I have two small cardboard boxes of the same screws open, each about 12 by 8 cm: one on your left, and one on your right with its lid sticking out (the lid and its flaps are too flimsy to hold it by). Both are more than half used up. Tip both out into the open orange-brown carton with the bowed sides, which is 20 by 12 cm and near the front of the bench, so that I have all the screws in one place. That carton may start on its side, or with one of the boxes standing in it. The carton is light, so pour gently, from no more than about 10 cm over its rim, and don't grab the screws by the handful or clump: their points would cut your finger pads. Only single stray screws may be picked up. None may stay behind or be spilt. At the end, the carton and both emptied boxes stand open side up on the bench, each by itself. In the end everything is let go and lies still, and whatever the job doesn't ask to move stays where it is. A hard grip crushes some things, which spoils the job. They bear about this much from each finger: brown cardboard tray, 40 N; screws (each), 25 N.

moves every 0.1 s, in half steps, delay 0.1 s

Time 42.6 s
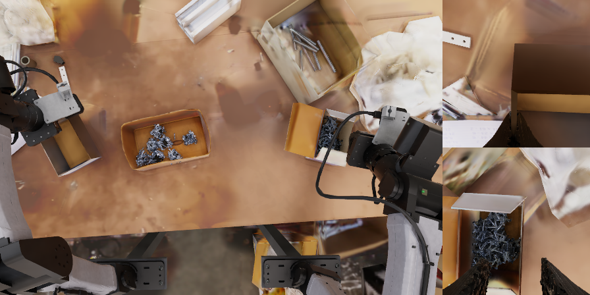C588 R578678265508590542598500482038 L406686270494600507548509413003

R515532511498506498492 L517548469483508490500
R513532509498506498493 L517546469483508490500
R513530509 L515546469485506491500
R513530509 L515546469483506490500
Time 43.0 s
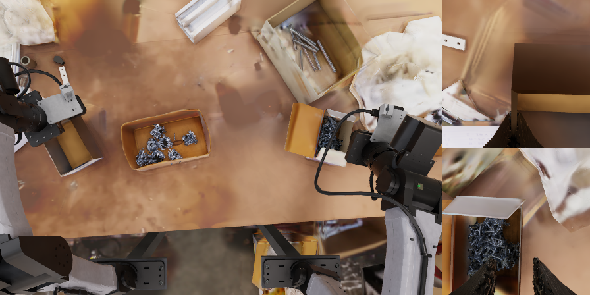C588 R578681266508591541598500482029 L406689269494600506548508413003

R513524507 L515540469485506491500
R512520505 L517532471485508491500
R512516503 L517528469485508491500
R510516503 L517526469485508491500
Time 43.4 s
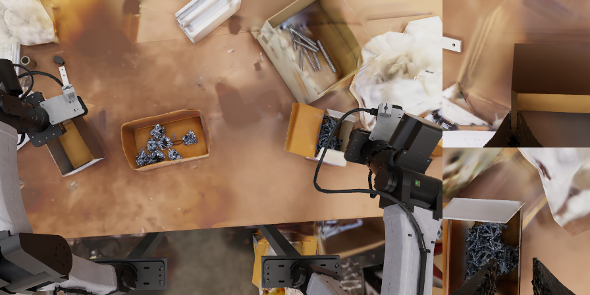C588 R579682267508590542598500482029 L406691269494600506548508413003

R510516501 L517526469485508491500
R510516501 L517526467483506490500
R508514499 L515522471485506493500
R506508501 L512514475487504493500
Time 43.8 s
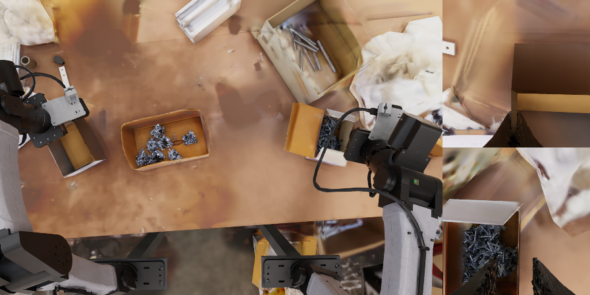C588 R579684267509591541598499480029 L406693268496600504547505412003

R506502501 L510506479490502495500
R504500500 L507500485494500497500
L505500490
L503498494
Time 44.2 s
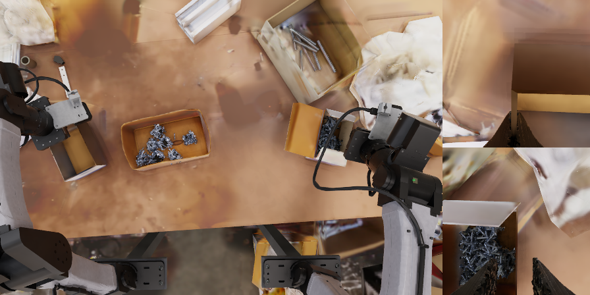C588 R580684267510591541598499479029 L408694266498600499546500411003

L500496500
L500496502
L500496502
L500496502
L500496502
L500496502
L500496502
L500496502
L500496502
R503508506 L498504504
R507518513504502500500 L497514506
R508534519 L497520506
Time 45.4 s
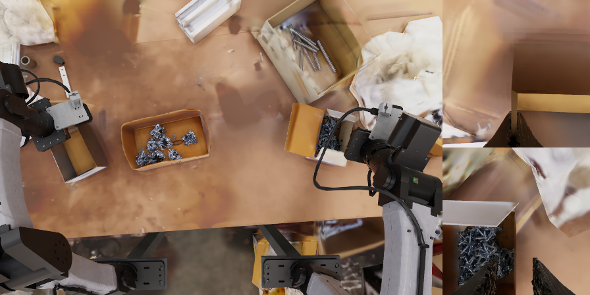C588 R580685268510591541598499479029 L408695265499600498546499411003

R506542523 L497522508
R506544527 L495520510
R506544529 L495516512
R504538526 L495510514506500503534
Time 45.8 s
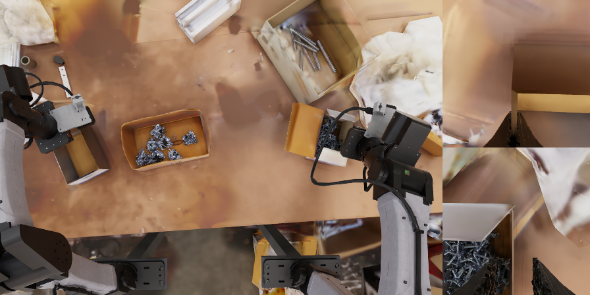C588 R581694269510591539598499478029 L409698264499600497546497411003

R502534524504500498500 L493506515506500503534
R500522520 L493502515506500503520
R499518516502500500500 L495502514506500503500
R497508510502500500495 L500480500500500500500
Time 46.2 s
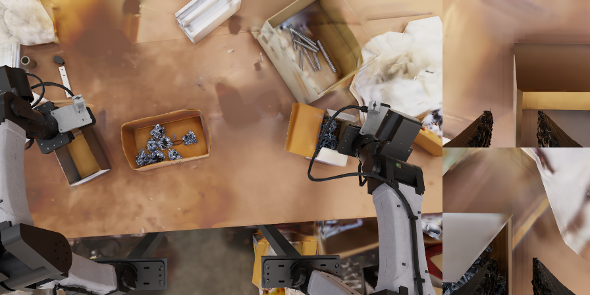C588 R582699271510591539598499478029 L409698264499600497546497411036

R497504508502500500495 L505458486494500497500
R495500508502500500492 L505428488494498497500
R495500506502498500492 L503404492
R495500506502498500492 L503422494
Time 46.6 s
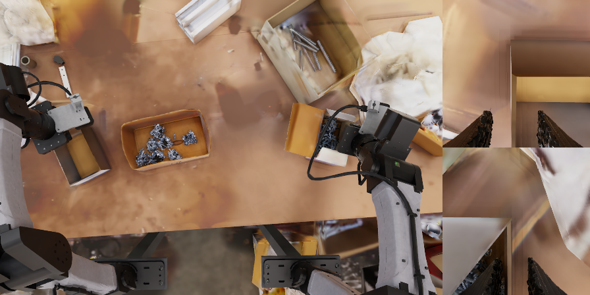C588 R582700271510591540597499478018 L408691264499600497546497411036

R495500506502498500492 L526432478498494498500
R496500504502498500493 L547438466500492496500
R496500504500498500495 L555430467504490496500
R498500502500500500495 L570428460508494495500
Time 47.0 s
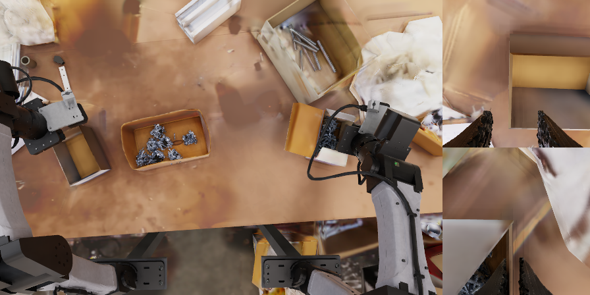C588 R582700271510591540598499478007 L411683262500600497548497413036

R500500502500500498495 L576438454507496493500
L579452447505496490500
L579460447505496490500
L579462445507496491500
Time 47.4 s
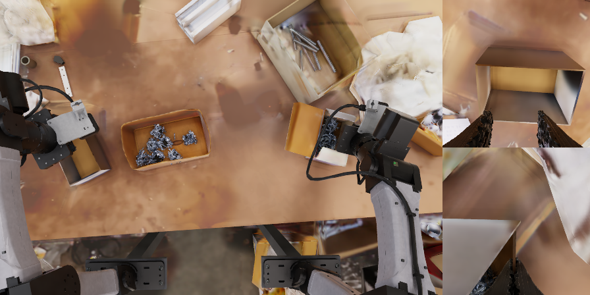C588 R581700272509591540598499479002 L422675255502600501549499413036

L579462443507494491500
R502500500500502500506 L558470461507496493500
L556474459507494493500
L558480453505494492500
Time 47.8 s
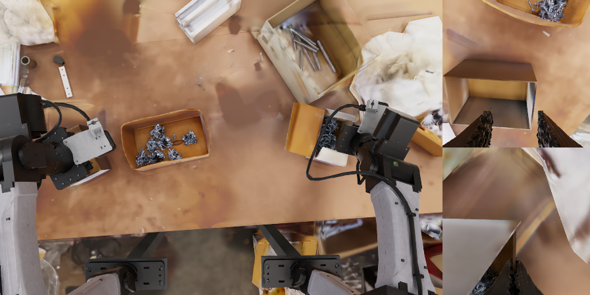C588 R581700272509591540598499479002 L431671247505600504550501413036

L571478444505494490500
L553476462507494493500
R501496494498500500500 L554476458507494493500
R499490488494500501500 L556482451507494491500
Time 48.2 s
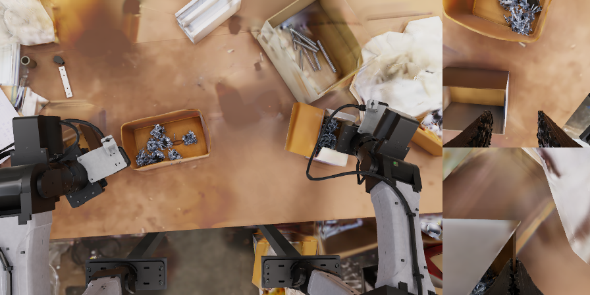C588 R581700272510591540598499479002 L439668240507600506551502414036

R496486482492500501500 L570484438507494489500
R496486482492500501500 L552482456507494491500
R497474484492500501500 L550482456507494491500
R497460486494500501500 L554488453505494488500
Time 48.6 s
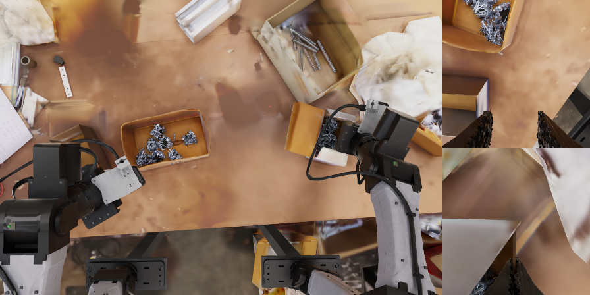C588 R581700272510591540598499478002 L448666232510599509552503415036

R497446488 L566488437507494487500
R495450492 L548484456507494489500
R496444504504498502500 L546484454507492489500
R497436516510498503500 L549490450505492486500
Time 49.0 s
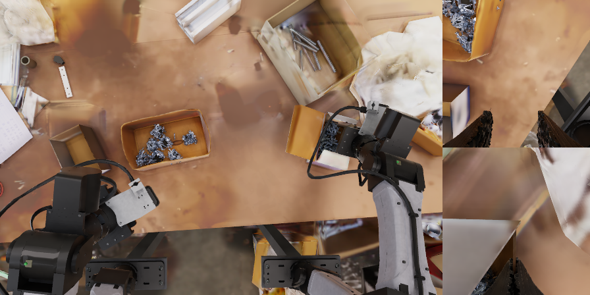C588 R582699268511593534597497477002 L455665224514598513553503415036

R498428524514498501500 L560492435507494485500
R498432524516498501500 L558486429512496481500
R496440520514496503500 L554486428512496479500
R493448513512496503500 L552490430510496479500
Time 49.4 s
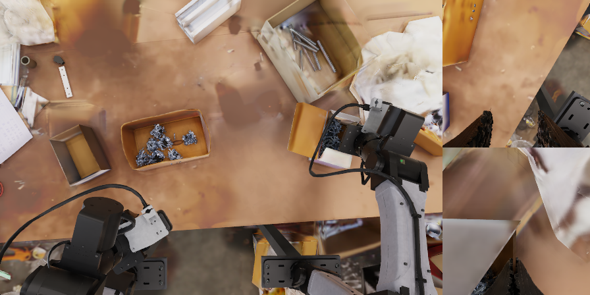C588 R582696270512593535597496477002 L464664212521596517551504414036

R493448513512496503500 L538492455505494484500
R493448513512496503500 L531492463505496484500
R493448513512496503500 L525494468505496484500
R495452514512496503500 L525494464505500484500
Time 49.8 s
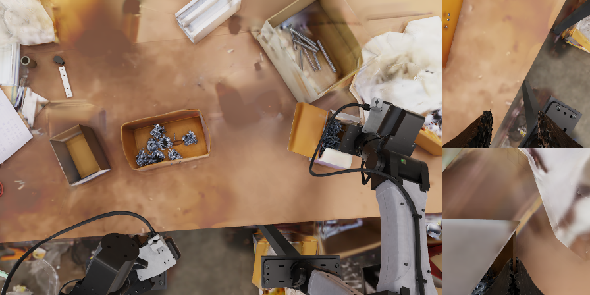C588 R583695270512593535597496477002 L469664202527595517550502413036

R495460510510496501500 L525490472509500485500
R494472503508498503500 L521490484507498487500
R494486501 L517494489507498489500
R496498500 L514492495507496489500
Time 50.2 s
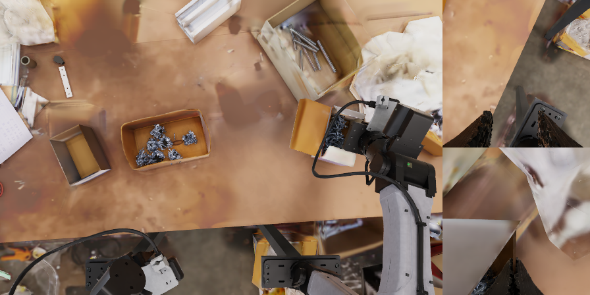C588 R582690271512591540597498477002 L471663196533593518547500412036

L514492497509498489500
L514490499509500489500
L514490499511500489500
L516488499511500489500
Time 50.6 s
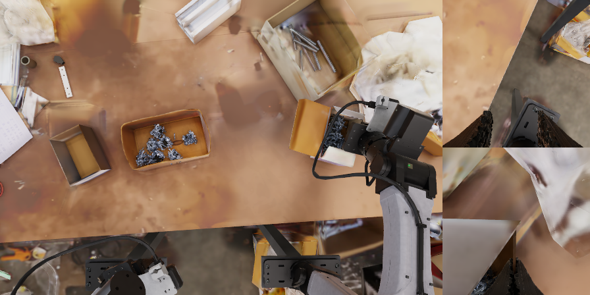C588 R582690271510591539597499478002 L471664193536592518546499411036

L516490505511500491500
L513490513511496493500
L510490519511494493500
L512488519511496493500
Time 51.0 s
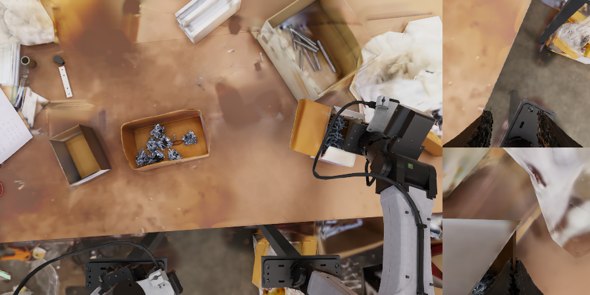C588 R582690271511591539597499478002 L472664191536592517545498411036

L512488519511496493500
L512488519511498493500
L511488517511498493500
L509490513508500495500
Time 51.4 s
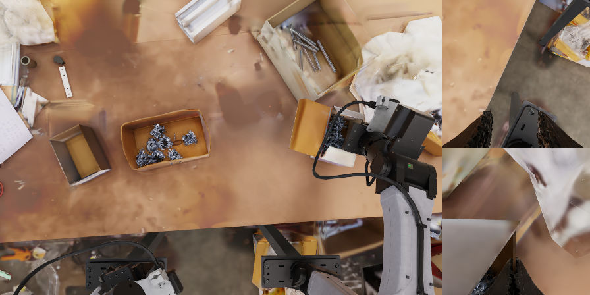C588 R582690271511591539597499477002 L472663192538590520547500411036

L505494508506500497500
L504496504
hold
hold
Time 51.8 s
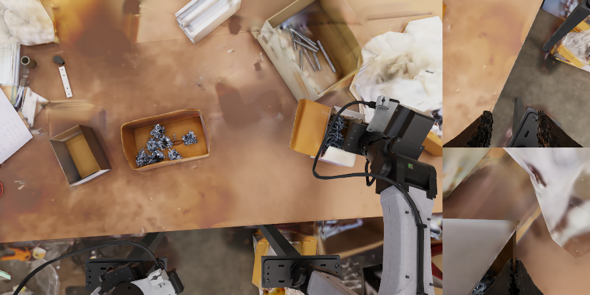C588 R582690271511591539597499477002 L473662194539589522547502412036

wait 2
R486488501500490496500
R472474498501482492500
R450450498505470488500
R432426496507462485500
R416408493510454483500
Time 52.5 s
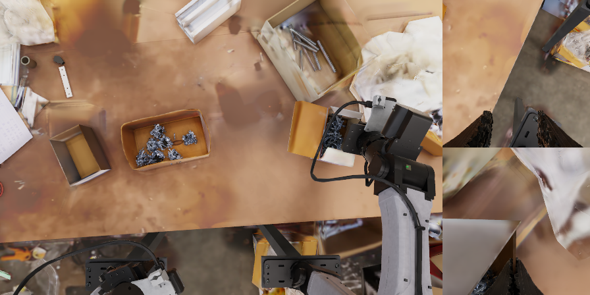C588 R577686272509590543599496487002 L473662194539589522547502412036

R413402490512452481500
R415402489512452479500
R415406485512452477500
R415414489512454477500
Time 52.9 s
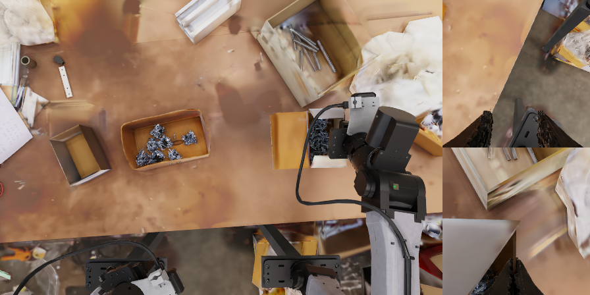C588 R563672272503585553599489512002 L473662194539589522547502412036

R414418493514454477500
R419430503516458477500
R423438513518460477500
R440450515516470481500
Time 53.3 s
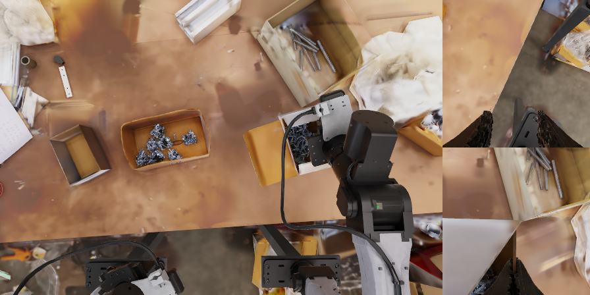C588 R548663272496581558592480534002 L473662194539589522547502412036

R440454523518470481500
R435454531520470482500
R439458533519472484500
R430462540521470484500
